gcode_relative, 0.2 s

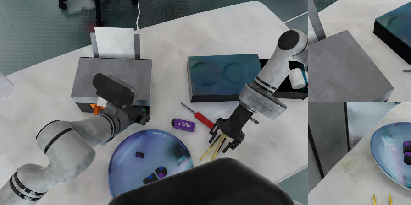R 204 -231 57, -36 59 -72, 85 53 1, 42. L 363 -41 106, 38 -49 -78, -79 -62 0, 0. Camera 101 10 725, 40 -14 -91, -34 -94 0

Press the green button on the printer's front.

T1 G91 G1 X0.0 Y0.0 Z0.0 A0.0 B0.0 C0.0 S43.1
T2 G91 G1 X1.6 Y-2.9 Z-3.4 A0.9 B0.6 C0.0 S0.0
